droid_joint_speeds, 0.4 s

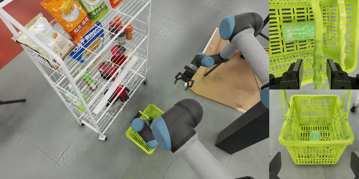R joints -223 -3 82 -124 -45 -144, 540 -324 354, 12 86 -50, 99 -14 0, 85. L joints -200 -4 82 -172 -115 -10, 595 74 336, -8 -41 -91, -16 -89 42, 30. Camera 437 509 1620, 27 -43 -86, -85 -53 0

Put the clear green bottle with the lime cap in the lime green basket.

[0.00, 0.00, 0.00, 0.00, 0.00, 0.00, 0.00, 0.10, -0.33, 0.24, 0.14, -0.01, 0.12, 0.65]
